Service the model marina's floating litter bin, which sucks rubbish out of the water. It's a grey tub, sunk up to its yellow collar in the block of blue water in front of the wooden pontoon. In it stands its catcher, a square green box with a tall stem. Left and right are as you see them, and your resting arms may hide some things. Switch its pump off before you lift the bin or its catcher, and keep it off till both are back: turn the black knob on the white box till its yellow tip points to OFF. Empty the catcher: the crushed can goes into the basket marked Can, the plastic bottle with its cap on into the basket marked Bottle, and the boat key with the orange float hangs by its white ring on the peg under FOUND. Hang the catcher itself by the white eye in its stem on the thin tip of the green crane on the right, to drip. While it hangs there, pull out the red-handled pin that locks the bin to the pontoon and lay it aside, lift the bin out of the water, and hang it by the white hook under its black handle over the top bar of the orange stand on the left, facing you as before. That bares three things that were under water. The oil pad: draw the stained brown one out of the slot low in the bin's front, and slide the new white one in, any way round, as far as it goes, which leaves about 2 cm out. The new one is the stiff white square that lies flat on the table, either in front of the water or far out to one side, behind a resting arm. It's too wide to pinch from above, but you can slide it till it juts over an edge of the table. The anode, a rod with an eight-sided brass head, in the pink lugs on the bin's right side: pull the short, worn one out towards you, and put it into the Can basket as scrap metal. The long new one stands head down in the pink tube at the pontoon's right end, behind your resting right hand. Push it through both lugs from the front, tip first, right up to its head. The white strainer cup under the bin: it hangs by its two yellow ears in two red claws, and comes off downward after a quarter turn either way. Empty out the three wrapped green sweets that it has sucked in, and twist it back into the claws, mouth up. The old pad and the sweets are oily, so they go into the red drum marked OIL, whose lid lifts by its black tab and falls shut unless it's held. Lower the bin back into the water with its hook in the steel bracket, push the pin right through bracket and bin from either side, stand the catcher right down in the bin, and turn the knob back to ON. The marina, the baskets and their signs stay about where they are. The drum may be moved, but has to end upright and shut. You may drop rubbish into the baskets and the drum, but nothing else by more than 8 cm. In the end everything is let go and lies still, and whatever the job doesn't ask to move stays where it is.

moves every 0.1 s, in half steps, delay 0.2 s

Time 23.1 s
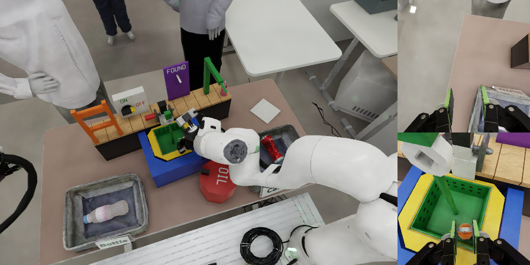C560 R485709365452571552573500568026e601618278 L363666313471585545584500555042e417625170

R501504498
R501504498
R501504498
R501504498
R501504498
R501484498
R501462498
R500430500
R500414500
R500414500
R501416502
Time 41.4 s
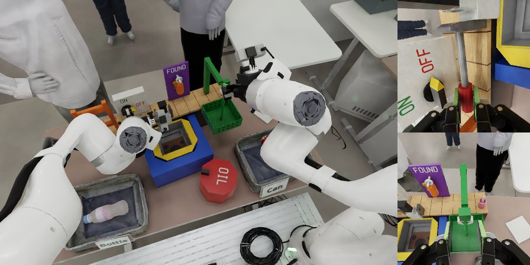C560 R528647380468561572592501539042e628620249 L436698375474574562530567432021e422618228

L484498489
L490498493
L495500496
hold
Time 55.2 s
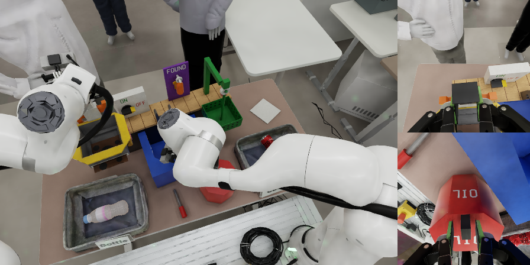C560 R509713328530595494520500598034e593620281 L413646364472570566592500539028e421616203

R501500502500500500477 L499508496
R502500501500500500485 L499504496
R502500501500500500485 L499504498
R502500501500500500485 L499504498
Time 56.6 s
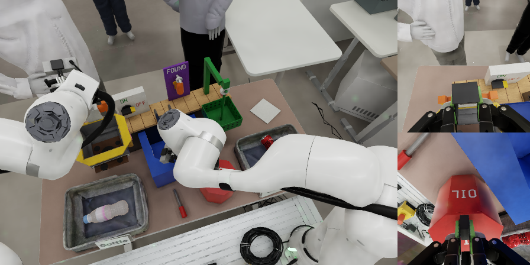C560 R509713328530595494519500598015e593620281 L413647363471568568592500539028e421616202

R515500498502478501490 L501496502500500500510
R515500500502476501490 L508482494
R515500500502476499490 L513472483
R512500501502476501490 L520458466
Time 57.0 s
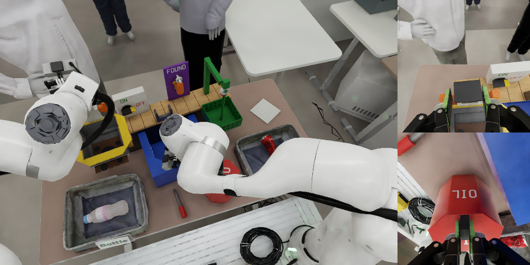C560 R511713327531595498504501600015e596619279 L412648362471568567592500539045e421616201

R513500500502474501490 L523454457
R513500500502476501490 L518464468
R511500499502476501490 L512478481
R513500500502476501490 L507492498
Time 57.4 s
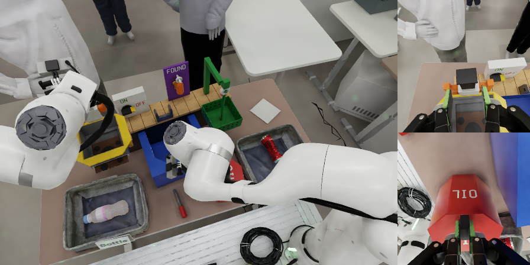C560 R514713326531595504486501599015e600618276 L415640355471568567592500540045e422617196

R513498500502476501490 L506494502
R508500500502482501490 L503494503
R504500501502488501490 L503496503
R499500502502494501490 L503496503
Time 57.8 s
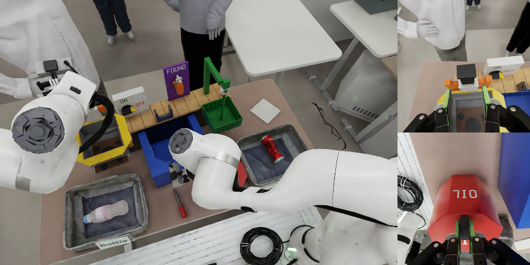C560 R518713325529595509468500595015e604617273 L416638354471568567592501540045e422617194

L503496503
R497498503 L503496503
R497498503 L503496503
R497498503 L503496503
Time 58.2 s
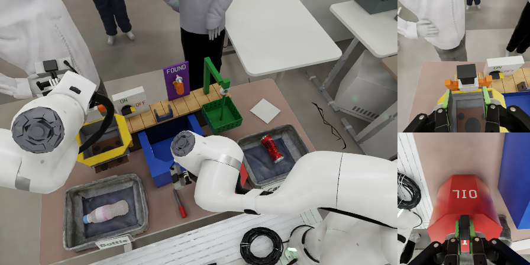C560 R518713325529595510466500594015e605617273 L416638354471568567592500539045e422617194

R497498503
R497498503
R497498503
R497498503
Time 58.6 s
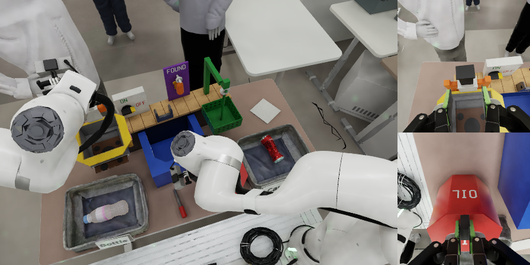C560 R518713325529595510466500594015e605617273 L417638354471568567592500539045e422617194

hold
hold
hold
hold
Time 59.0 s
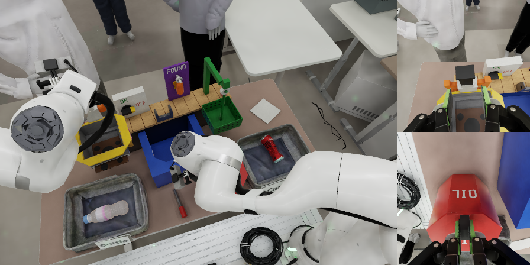C560 R518713325529595511466500594015e606617272 L417638354471568568592500539045e422617193

hold
R502484499494502513490 L518514482496502507500
R506470500490504528490 L534530462492506514500
R519450499482502547490 L557546435489508524494
R530446498480500553490 L562550424488508528494
R535448500479500556490 L567556422485508529493
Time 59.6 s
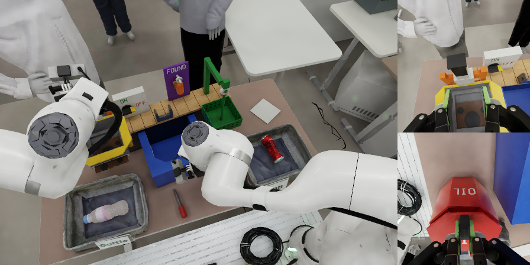C560 R517708326515599506468499595015e613617269 L422642349469569565593509535044e422618191

R537454501480500555490 L565556427485508529500
R541462504478500554490 L561554426485508529494
R544464505478498554490 L561554426485508529500
R548470506477498556490 L559562434472514525494
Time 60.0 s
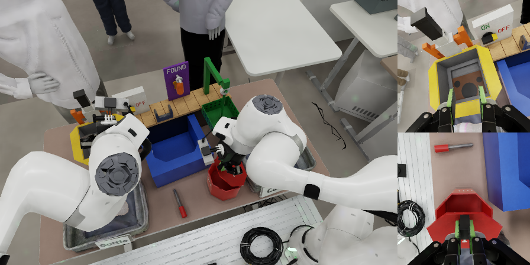C560 R525694328469595491469498595015e639621259 L439656332458568560590535524035e424620182

R550474508479498556490 L558572444459518519500
R552480509479498556490 L535570481444520500500
R553482511479498556490 L517564507434520491500
R540490507483498543490 L496558528444512513500
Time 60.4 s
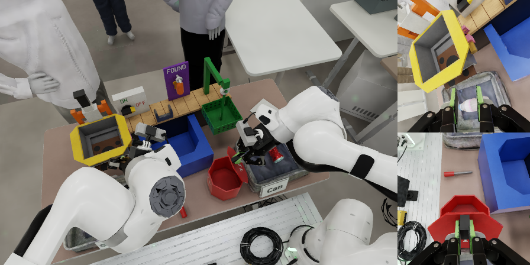C560 R536687332434572479469499595015e657630255 L451671319456578544586550498029e425620186

R524494503488498528490 L498560527458508542500
R505498497495498511490 L511546514490504564500
R497500495496500505490 L498524514513498569500
R493500494 L491512508525500572500
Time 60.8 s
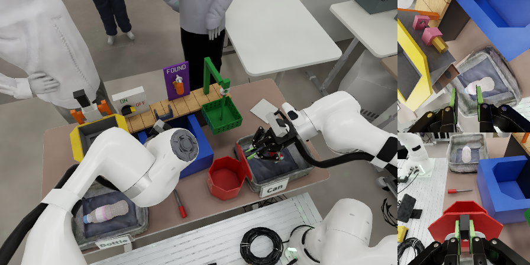C560 R543686334420554474468499595015e666636255 L450684325439576522572565475029e428616208

R493500494 L496518505525500572500
R495500494 L497520510525500570500
R495500494 L497518510526500568500
R497500495 L500510508521500550500
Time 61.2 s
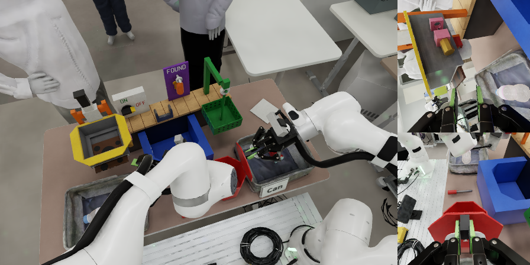C560 R542686334420554474469499595015e667637255 L449687325410529532527596489029e435619225

R497500495 L500506506513500533500
R497500495 L497492503507500512500
R497500495 L499492502
R497500495 L502496501
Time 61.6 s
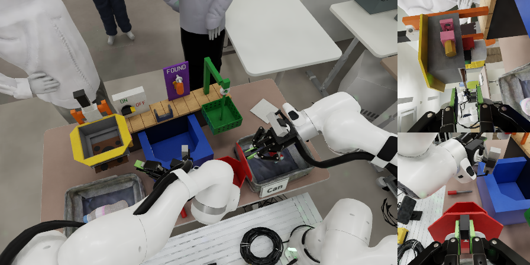C560 R542686334419553474469499595015e667637255 L449689326406501533501600499029e439624240

R499500496
hold
hold
hold
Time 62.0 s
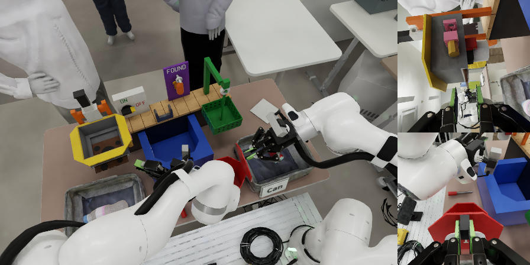C560 R542685333419553474469500595015e667637255 L449689327406501534500600500029e439624240

L479500506
L465500513
L461498513
L474498511
L484498506
L483498508
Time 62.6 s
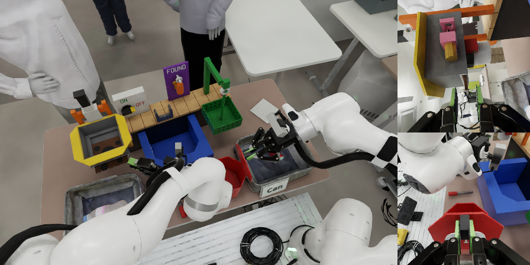C560 R542685333419553473469500595015e667637255 L442689329406501533501600500029e437623238

L483498508
L486498506
L486498504
L488498505
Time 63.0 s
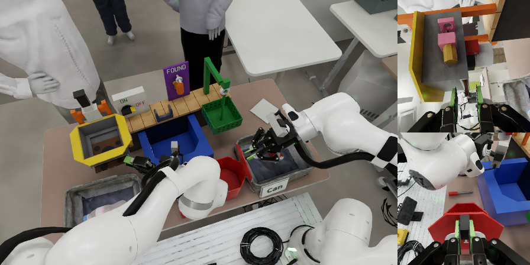C560 R542685333419553473469500595015e667637255 L439689330406501533501600500029e436622237

L491498503
L495498503
L498498501499502502471
L499498502499502502471
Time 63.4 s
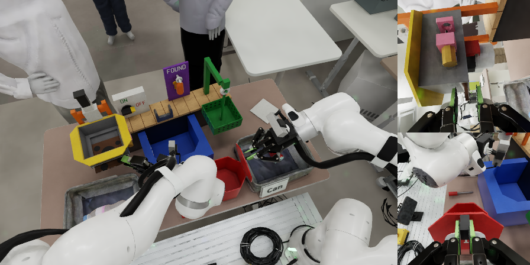C560 R542685333419553473469500595015e667637255 L437689331406501534501600500029e436622237

L499498502500500500475
L500498500500500500485
L500498500500500500494
L500500500500500500494
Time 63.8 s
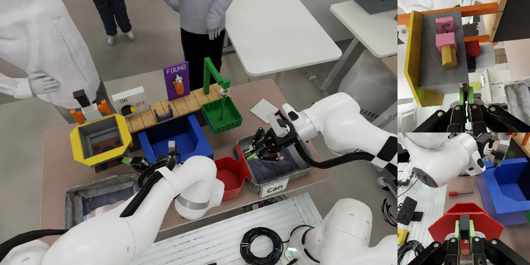C560 R542685333419553473469500595015e667637255 L437689331406501534501600500006e436622236

L500498500500500500494
L503498490
L508498481
L515498463
L520496452
L527494435
L530494426
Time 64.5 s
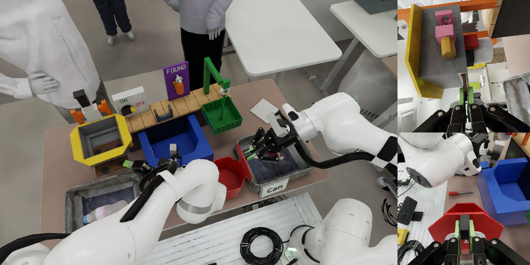C560 R542685333419553473469500595015e667637255 L440689325406501534501600499006e436621233

L532496420
L531496422
L521496442
L514496460
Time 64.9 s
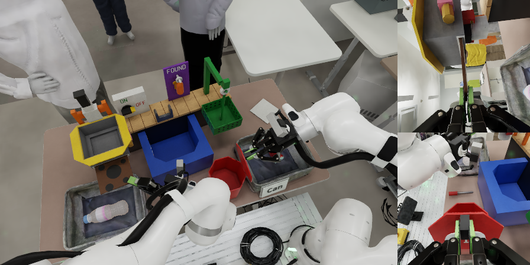C560 R542685333419553473469500595015e667637255 L447689309406501534501600499006e437620227

L530498490506508485494
L553496505513516470494
L584488512520526454494
L594488513524530447494
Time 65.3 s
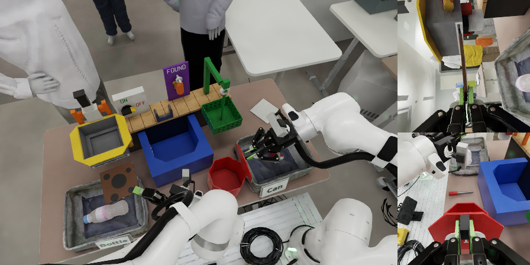C560 R542685333419553473469500595015e667637255 L454689306409510540512599504006e437619220

L603496518525532443494
L599496519525530443494
L600498521519528441494
L601494519515526442494
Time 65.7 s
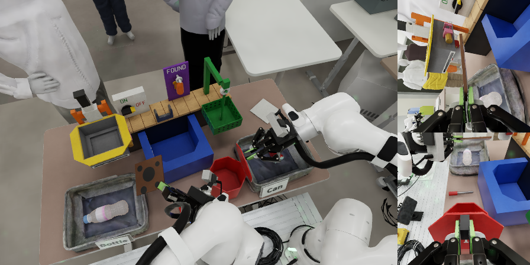C560 R542685333419553473469500595015e667637255 L474687309427532561550586514006e433617207

L605494518507522442494
L607496519501520440494
L606496521493516440494
L605494520486514442494
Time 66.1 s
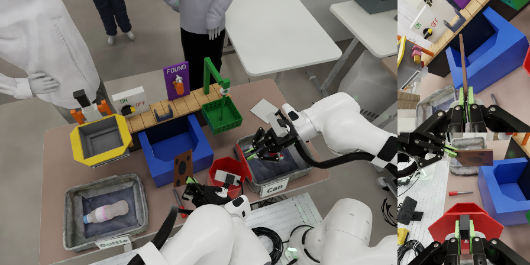C560 R542685333419553473469500595015e667637255 L501686313464555576587548506006e429617200

L608496517481512442494
L611496518480512442494
L567518512487508467494
L524536505495504490494
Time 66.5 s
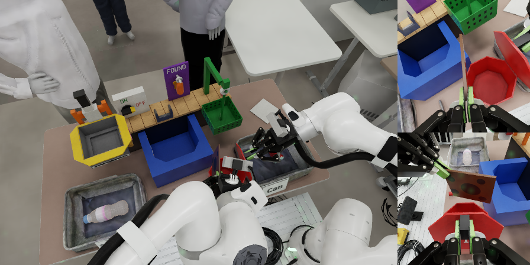C560 R542685333419553473469500595015e667637255 L524684317501572570600504495006e428616203

L504534495
L504516499
L499518502
L502530501
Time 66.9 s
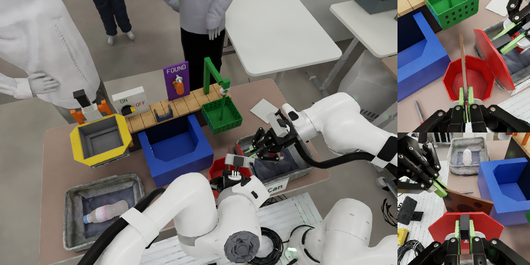C560 R542685333419553473469500595015e667637255 L527690318505573568600500493006e430616208

L502544501
L501548502
L501552502
L502552501
